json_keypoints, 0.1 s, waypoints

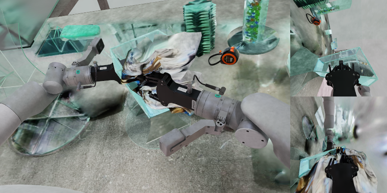R 414 -44 300, 35 93 10, -3 -10 99, 32. L 542 20 233, 17 -98 -6, -10 -8 99, 0. Camera 0 -204 704, 65 27 -71, 18 -96 -20
{"right": {"points": [372.3, -155.6, 287.7, 414.9, -41.2, 274.2, 413.2, -46.3, 325.9]}, "left": {"points": [521.6, 137.9, 240.2, 541.0, 19.1, 242.8, 543.0, 20.6, 223.0]}}

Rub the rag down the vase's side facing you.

{"right": {"points": [375.9, -153.6, 244.5, 421.0, -42.0, 245.6, 420.9, -44.0, 265.5]}, "left": {"points": [518.9, 136.0, 239.0, 537.9, 17.1, 240.9, 539.8, 18.8, 221.1]}}
